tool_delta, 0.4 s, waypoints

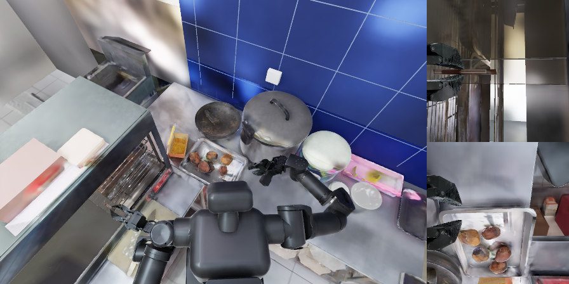R 210 1268 611, -49 83 26, -71 -55 44, 27. L -509 1077 320, -90 0 43, 43 0 90, 11. Camera 1419, -2 84 55, 100 2 0

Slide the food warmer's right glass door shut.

R500500500500500500501 L501590492490500499489
